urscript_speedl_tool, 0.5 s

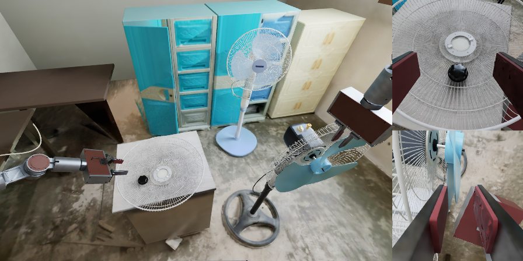R 462 451 406, 7 99 9, 36 6 -93, 21. L -336 706 483, 65 65 39, 52 0 -86, 63. Base. Camera 886, 0 70 71, 100 0 0

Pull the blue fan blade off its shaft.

speedl(in_tool([-0.001, 0.000, 0.033, 0.00, 0.00, 0.00]), a=5) # right
rq_move(193) # right
speedl(in_tool([0.000, 0.000, 0.000, 0.00, 0.00, 0.00]), a=5) # left
rq_move(63) # left
set_base([0.000, 0.000, 0.000])
